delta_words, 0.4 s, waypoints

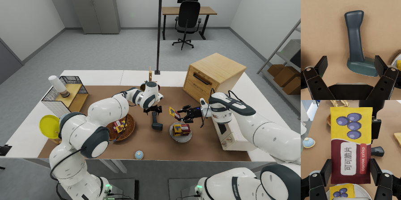R 200 754 493, -88 46 9, 12 3 99, 66. L 14 860 576, 4 100 -1, 100 -4 -5, 87. Camera 964, -1 76 65, 100 1 0

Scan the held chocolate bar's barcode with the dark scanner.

R left 1 down 1 away 3 tipaway 2 cw 1 tipleft 3 close 40 L right 11 down 2 away 7 tipnear 1 ccw 7 tipleft 4 open 1
